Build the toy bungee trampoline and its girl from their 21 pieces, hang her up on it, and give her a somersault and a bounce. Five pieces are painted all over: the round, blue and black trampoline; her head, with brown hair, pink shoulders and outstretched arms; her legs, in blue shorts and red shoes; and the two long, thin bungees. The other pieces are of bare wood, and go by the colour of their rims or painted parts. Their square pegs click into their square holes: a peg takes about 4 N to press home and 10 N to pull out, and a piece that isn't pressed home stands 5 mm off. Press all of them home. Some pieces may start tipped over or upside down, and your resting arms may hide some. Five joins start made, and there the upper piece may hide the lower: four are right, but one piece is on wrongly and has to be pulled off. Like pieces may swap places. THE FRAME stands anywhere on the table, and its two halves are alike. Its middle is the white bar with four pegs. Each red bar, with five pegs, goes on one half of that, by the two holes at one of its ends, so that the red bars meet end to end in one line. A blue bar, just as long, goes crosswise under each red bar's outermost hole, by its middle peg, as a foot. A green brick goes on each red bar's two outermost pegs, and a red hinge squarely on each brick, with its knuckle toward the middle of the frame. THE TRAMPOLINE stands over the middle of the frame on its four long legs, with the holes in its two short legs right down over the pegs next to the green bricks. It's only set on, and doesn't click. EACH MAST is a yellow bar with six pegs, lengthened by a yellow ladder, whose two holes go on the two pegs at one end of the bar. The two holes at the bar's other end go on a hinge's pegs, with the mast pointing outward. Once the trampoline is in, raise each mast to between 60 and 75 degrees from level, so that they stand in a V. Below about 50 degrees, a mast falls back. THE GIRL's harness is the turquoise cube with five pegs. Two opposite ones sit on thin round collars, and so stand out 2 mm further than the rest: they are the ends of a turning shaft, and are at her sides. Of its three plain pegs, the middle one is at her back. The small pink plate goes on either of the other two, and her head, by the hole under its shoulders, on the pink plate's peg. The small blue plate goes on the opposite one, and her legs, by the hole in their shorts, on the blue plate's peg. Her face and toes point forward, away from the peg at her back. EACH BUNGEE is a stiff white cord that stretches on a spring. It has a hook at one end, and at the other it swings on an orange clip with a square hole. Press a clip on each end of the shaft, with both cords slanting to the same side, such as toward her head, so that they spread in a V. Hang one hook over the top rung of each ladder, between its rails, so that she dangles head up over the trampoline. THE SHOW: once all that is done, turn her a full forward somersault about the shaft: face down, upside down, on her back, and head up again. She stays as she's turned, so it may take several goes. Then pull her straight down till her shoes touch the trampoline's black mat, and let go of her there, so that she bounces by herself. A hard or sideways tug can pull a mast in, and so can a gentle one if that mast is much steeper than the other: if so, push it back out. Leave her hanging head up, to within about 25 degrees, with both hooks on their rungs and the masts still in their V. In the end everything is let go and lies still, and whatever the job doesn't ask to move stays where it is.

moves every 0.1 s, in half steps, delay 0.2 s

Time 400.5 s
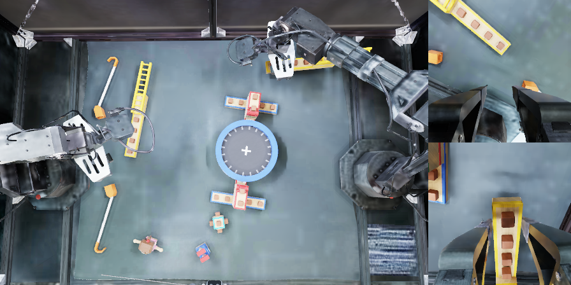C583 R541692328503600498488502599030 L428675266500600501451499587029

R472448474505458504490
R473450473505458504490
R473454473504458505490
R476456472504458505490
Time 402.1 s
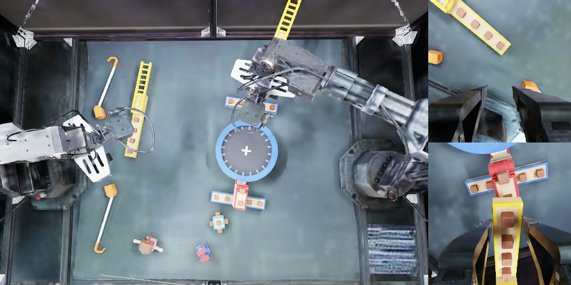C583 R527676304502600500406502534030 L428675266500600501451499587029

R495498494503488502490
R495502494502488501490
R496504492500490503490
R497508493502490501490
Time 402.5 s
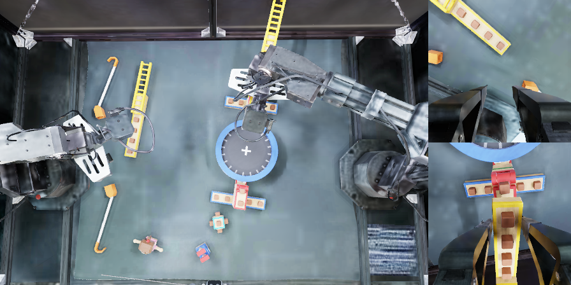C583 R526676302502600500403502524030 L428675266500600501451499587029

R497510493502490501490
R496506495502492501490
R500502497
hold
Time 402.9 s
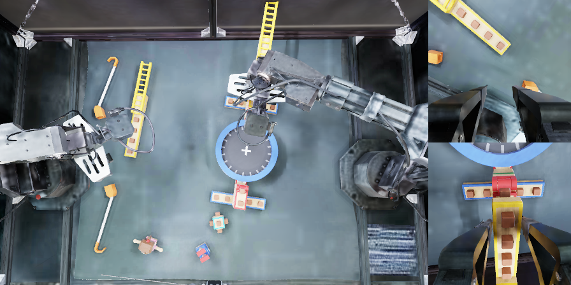C583 R525678301501600500401501517030 L428675266500600501451499587029

hold
R500496500
R499496502
R499496502
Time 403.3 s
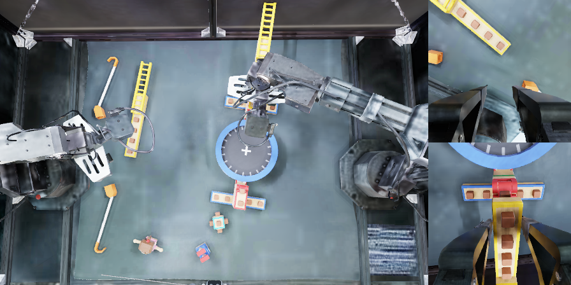C583 R525679300501600500401501516030 L428675266500600501451499587029

R499496502
R499496502
R500496500
R500496500
R500496500
R500496500
R500496500
R500496500
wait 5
R498498486
R497500473
R495500466
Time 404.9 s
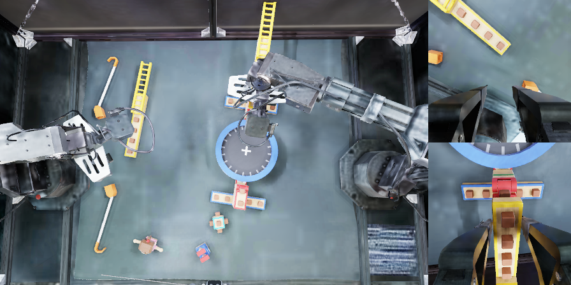C583 R525679300501600501401501516030 L428675266500600501451499587029

R496500472
R498500479
R499500482
R497500483502502501490
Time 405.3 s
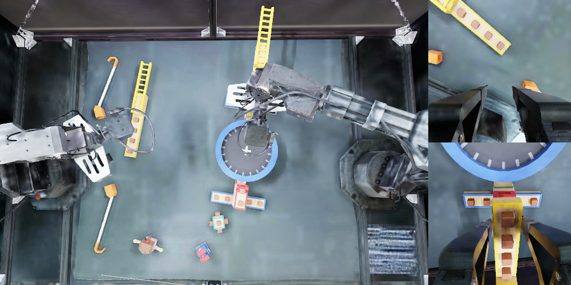C583 R524678295501600501401501514030 L428675266500600501451499587029

R497502483
R497502483
R498502489
R501502496
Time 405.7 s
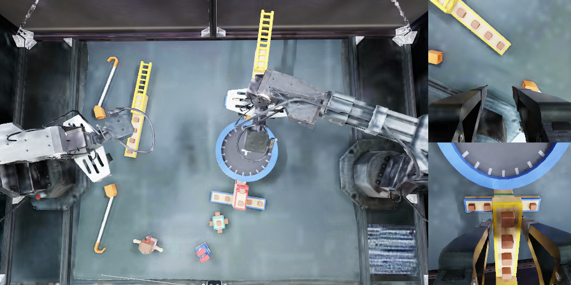C583 R524678292500600501401500514030 L428675266500600501451499587029

hold
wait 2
R500506500
R501512498
R501514498
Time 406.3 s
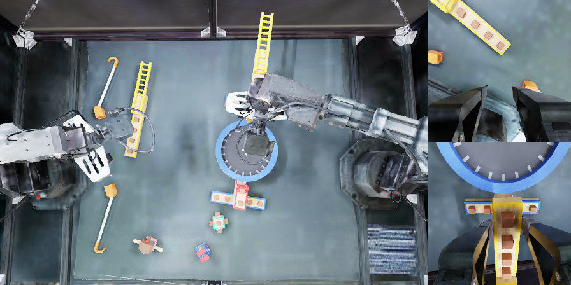C583 R524678291500600502401500515030 L428675266500600501451499587029

R501514498
R501512498
R501512498
R501510498
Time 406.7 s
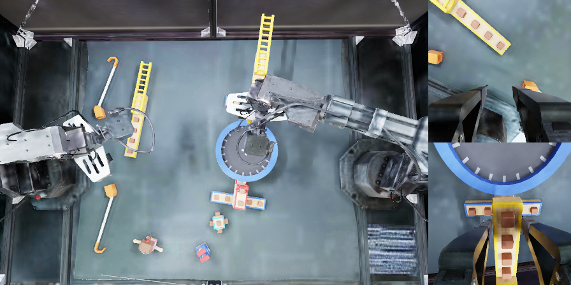C583 R524680291500600502401500515030 L428675266500600501451499587029

R498510499
R500510497
R500512497498502499490
R501512498
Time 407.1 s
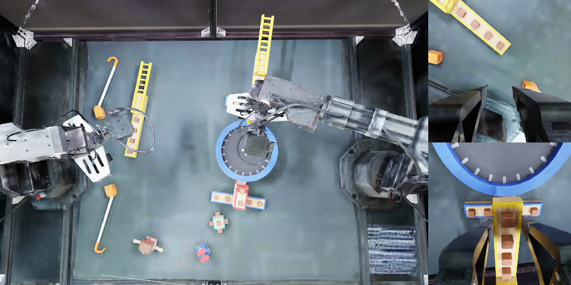C583 R524681291500600502401499515030 L428675266500600501451499587029

R501512496
R501514496
R501514496
R500500500500500500490
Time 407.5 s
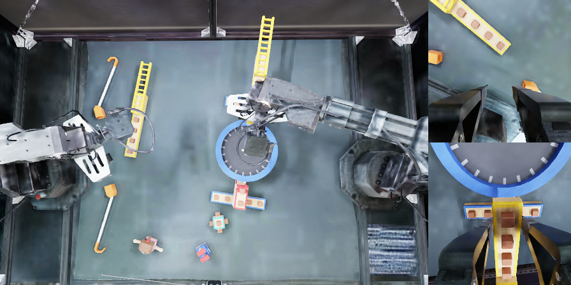C583 R524682291499600502401499516030 L428675266500600501451499587029

R500500500
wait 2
R501502506501500498490
R502504511502502494490
R501506513502502494490
R499506512
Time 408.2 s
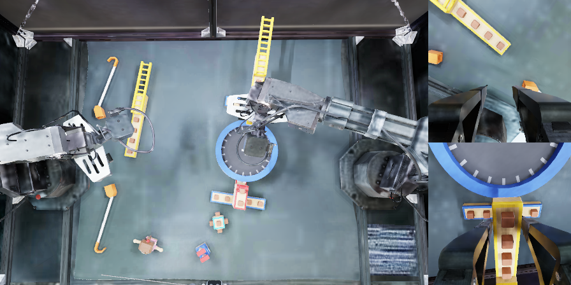C583 R524682290499600502401499516030 L428675266500600501451499587029

R499508509
R498510503497502498490
R498510499495502496490
R499510494494502498490
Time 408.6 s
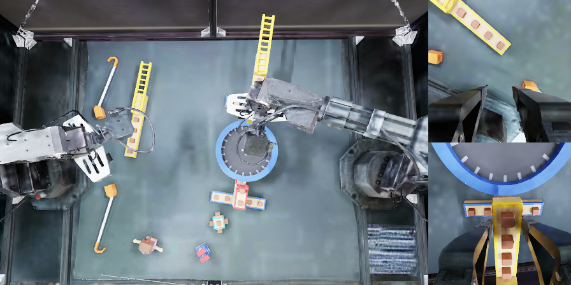C583 R524682291501600503401500516030 L428675266500600501451499587029

R501508491494502498490
R502508487494500498490
R504508488
R499506487496500499490
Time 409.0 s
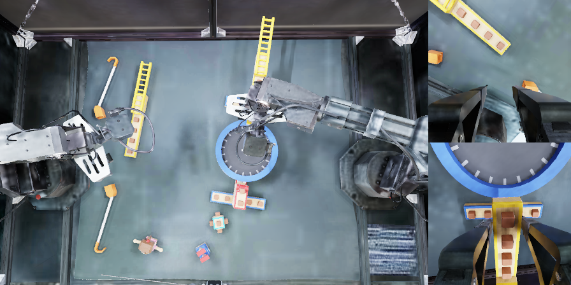C583 R524682290500600501401500516030 L428675266500600501451499587029

R497506483494498501490
R494508491497498500490
R491508499
R490510503
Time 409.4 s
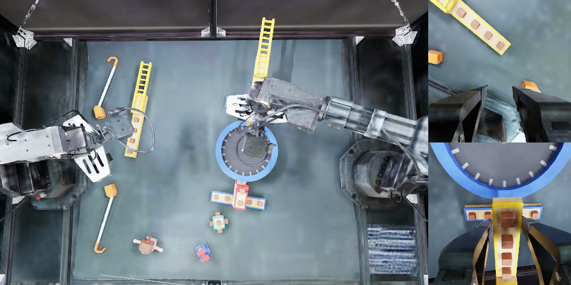C583 R524682290500600500401500516030 L428675266500600501451499587029

R493510510501500498490
R497510515502500497490
R499510519505500496490
R501510518
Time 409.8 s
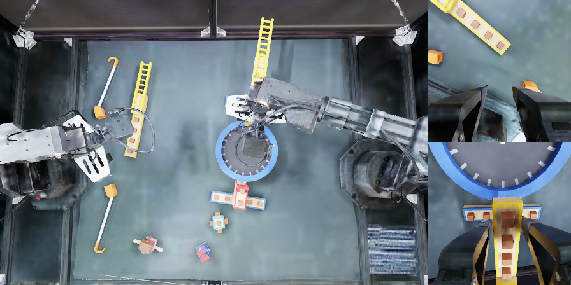C583 R523682290500600501401499516030 L428675266500600501451499587029

R503510517501502496490
R504508508
R509508501497502498490
R511508498
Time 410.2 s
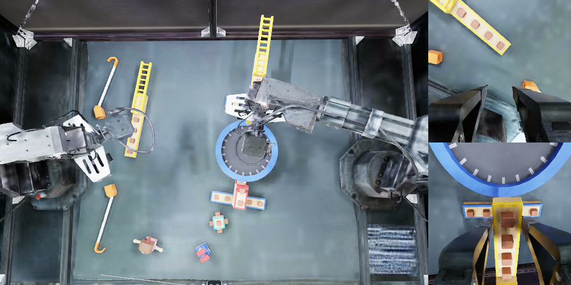C583 R524682291501600502401500516030 L428675266500600501451499587029

R509508494495502496490
R504504491496502499490
R501502486494500501490
R498502486
R493502485496498502490
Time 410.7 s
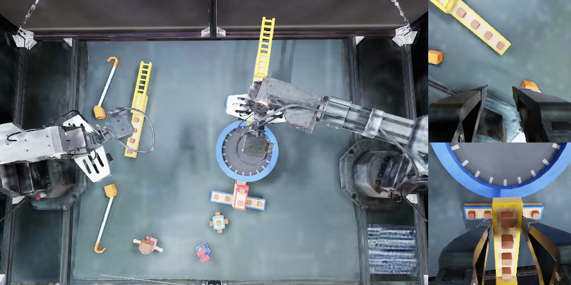C583 R525683290501600501401501516030 L428675266500600501451499587029

R491502491
R490504497502498501490
R486502502
R488502503
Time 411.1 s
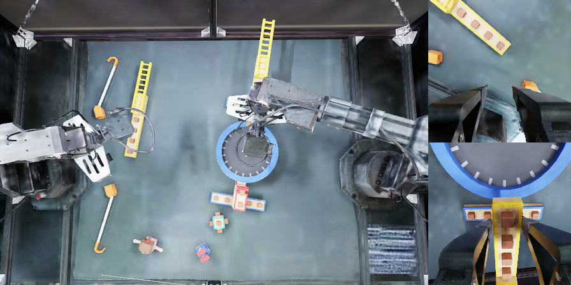C583 R524683289501600500401501517030 L428675266500600501451499587029

R491504509
R492506514503500500490
R494506518504502498490
R495506516
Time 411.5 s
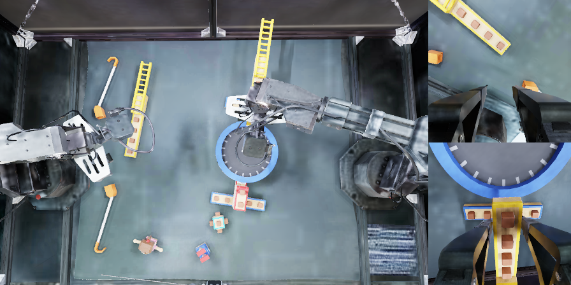C583 R524682290500600501401500516030 L428675266500600501451499587029

R500506517
R504506518501502496490
R506504512
R507504507498502499490
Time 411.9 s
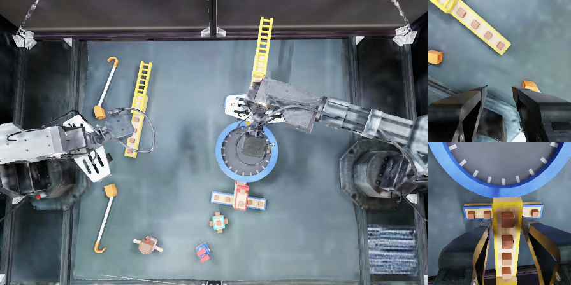C583 R524682290501600502401500516030 L428675266500600501451499587029

R510504500
R512504501
R504506501
R497510500
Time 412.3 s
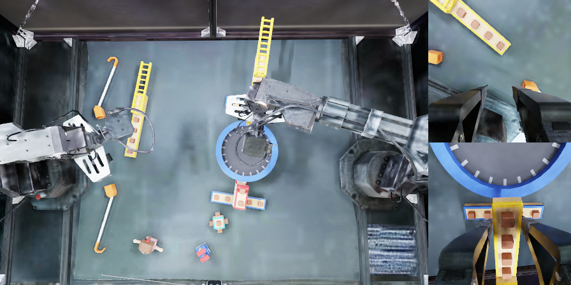C583 R524683290501600501401501516030 L428675266500600501451499587029

R494514498497500500490
R497516498
R498520496
R500524493495502496490
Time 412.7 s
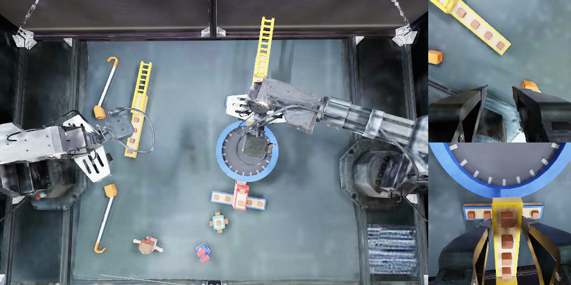C583 R524683290501600502401500516030 L428675266500600501451499587029

R503526490494502495490
R501526491494502495490
R502530487491502496490
R505536484489502495490
R502534484490502493490
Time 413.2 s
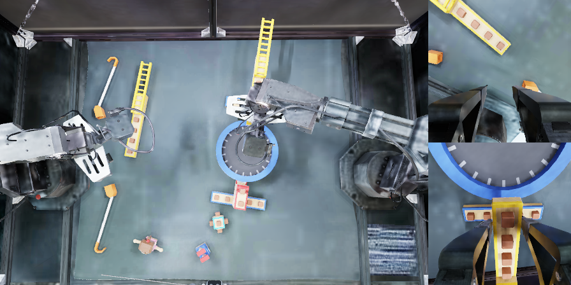C583 R524684290500600501401500516030 L428675266500600501451499587029

R503534482490502493490
R504536478489502492490
R500500500500500500490
R500500500
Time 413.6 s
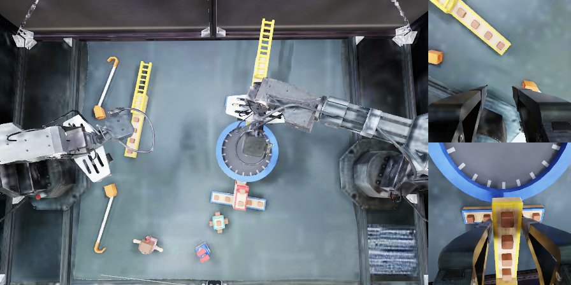C583 R524685290500600500401500517031 L428675266500600501451499587029

R502506497
R502506497
R501506496
R500506497
R501506498
R501506498
R502506497
R502506497
R500506497
R499504492494500498490
R496502485490500500490
R495502486493500500490
R493500485492498501490
R491498481489498502490
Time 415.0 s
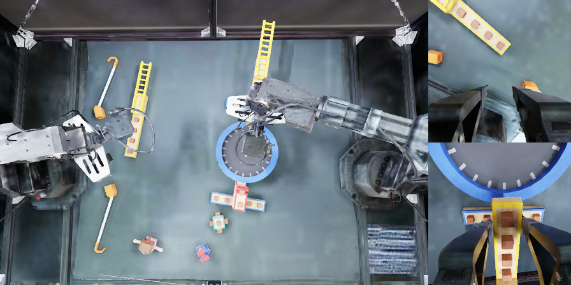C583 R524685289500600498402500518031 L428675266500600501451499587029

R492498484489498502490
R491496491490500503490
R491496499493500503490
R493496500493500503490
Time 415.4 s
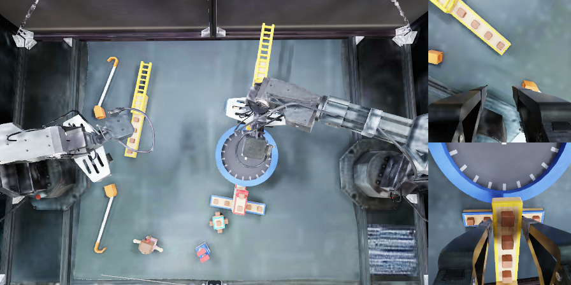C583 R524684287499600494401500517031 L428675266500600501451499587029

R493496503493500503490
R494496505493500503490
R493496507493502503490
R493496507
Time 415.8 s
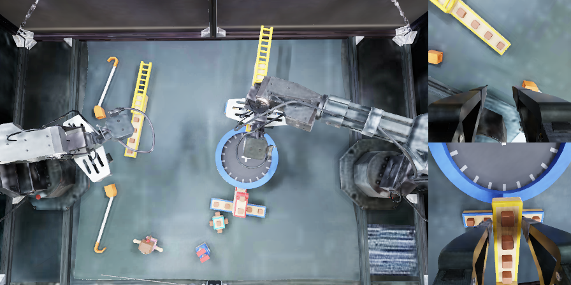C583 R524684286499600491401500516031 L428675266500600501451499587029

R494498505
R492498504
R492498504
R494500505
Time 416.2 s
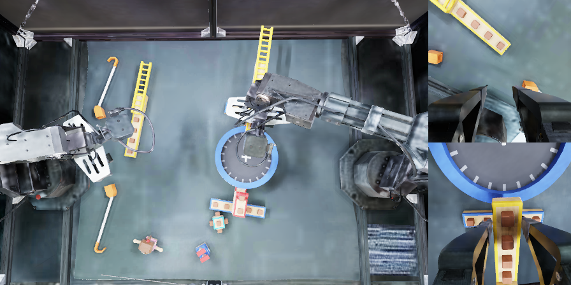C583 R523683286498599489401500517031 L428675266500600501451499587029

R495500504
R495500504
R495500504
R495500504
R492500504
R494500505
R498500503
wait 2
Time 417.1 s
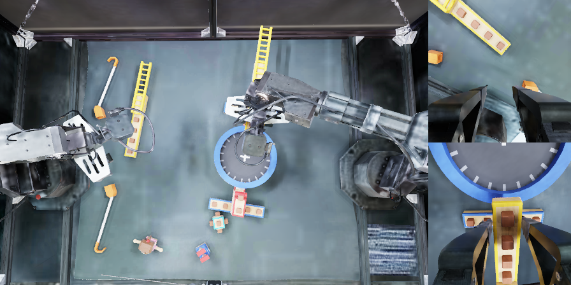C583 R523683286498599488401500517031 L428675266500600501451499587029

R501500508 L519506487497514493500
R503500512 L537512473497528488500
R507500515 L550514469499538484500
R506500512500500497490 L550512475500540483500
R506508509502500497490 L549512484502540484500
R503514510505500496490 L548510488503540485500
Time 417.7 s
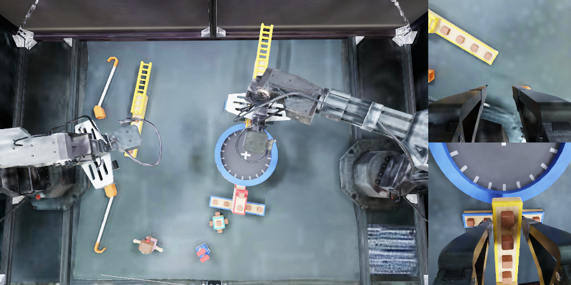C583 R524683288498599488401500517031 L434677263507600500466503594029

R501512506510500497490 L549506491506540485500
R502512501511500495490 L550504492506540485500
R504512498507500497490 L554500494509540484500
R503510492 L552498496509540484500
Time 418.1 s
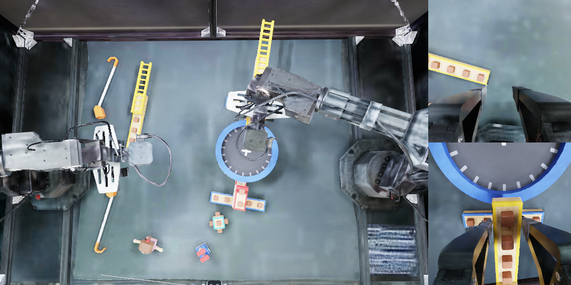C583 R524684290499600491401500517031 L441679261514599499488502599029

R504508495 L552496496512540484500
R504508495 L551498498512540484500
R505508494 L553496499513540485500
R505506494 L551496498515540486500
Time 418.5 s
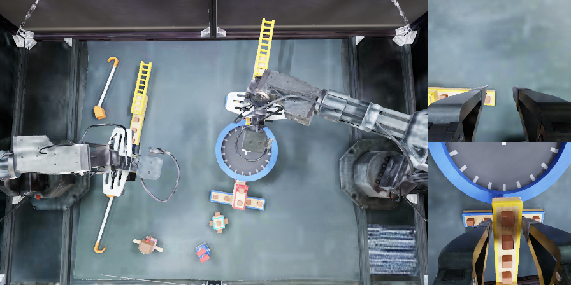C583 R524685290499600494402500517031 L450680260523597500517496598029

R504508495 L551494498515540486494
R505508494 L551494498515540486494
R505506494 L550494499515538486495
R505508494 L549492501517538487500
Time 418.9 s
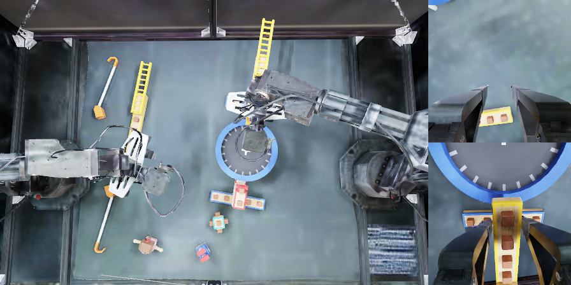C583 R524685290499600494402500517031 L457681259529596502538487591027

R505508494 L547494500518538489500
R504508495 L547494500518538489500
R504506495 L547492500518538489495
R504506495 L546492499518538489495
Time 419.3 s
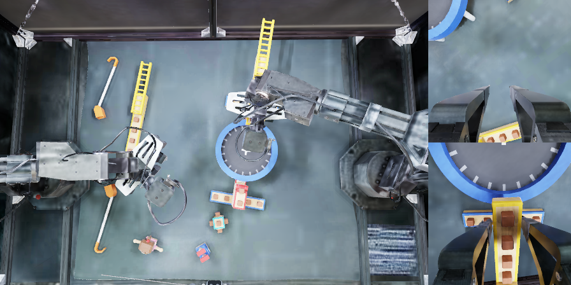C583 R524685290499600494402500517031 L465681260535594504561474575022

R504506495 L547490497521536488495
R504506495 L547490497521536488500
R504506495 L545490496520538490500
R504506495 L544490497521536491500
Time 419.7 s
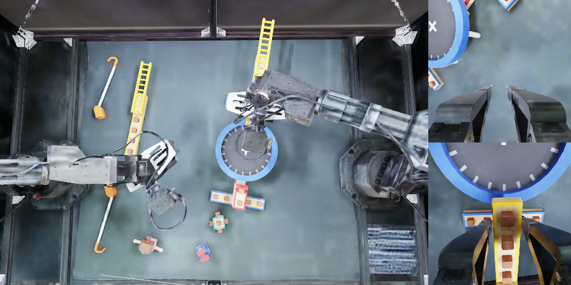C583 R524685290499600494402500517031 L472681260541591506575463555016

R504506495 L543490499521536491500
R502506494 L544490497523536492500
R504506495 L544490497523536492494
R504506495 L542490496523536492494
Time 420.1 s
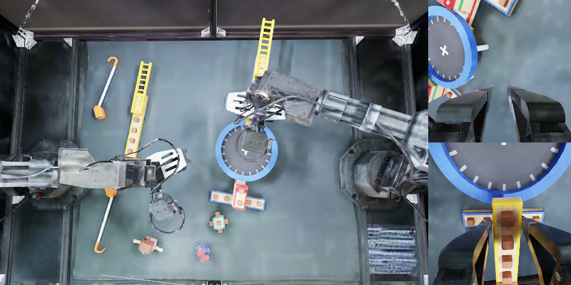C583 R524685290499600494402500517031 L478681260545589508584455530016

R504506495 L542490496523536492500
R504506495 L540490497523534492500
R504506495 L540488497525534493500
R502506494 L541488498525534493500
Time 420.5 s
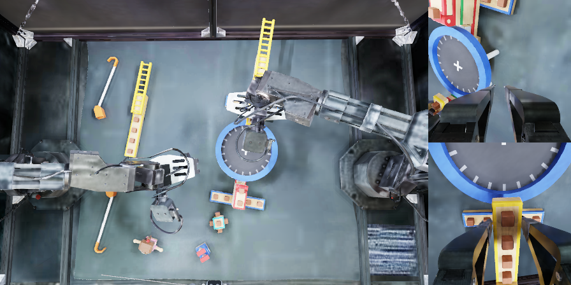C583 R524685290499600494402500517031 L485682259549586511587450503010

R502504494 L542490496525534496500
R501504496 L542490496525534496500
R501504496 L540490497525534496495
R501504496 L538490498527534497495
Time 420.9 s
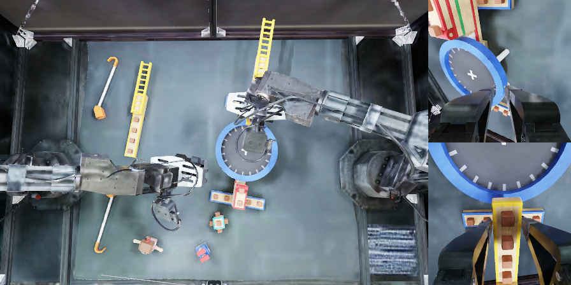C583 R524685290499600495402500517031 L490682259552584513585451479010

R501506496 L538490498528532496494
R501506496 L538490498528532496500
R501504496 L540492499528532498500
R502506494 L539492504530532500500
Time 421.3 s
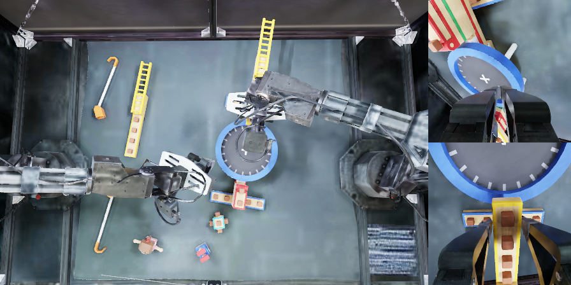C583 R524685290499600495402500517031 L497683259555582516577459451000

R502506494 L541492505530530500500
R501504496 L541492508532528501500
R501504496 L545492516534526500500
R501504496 L548494522536526501500
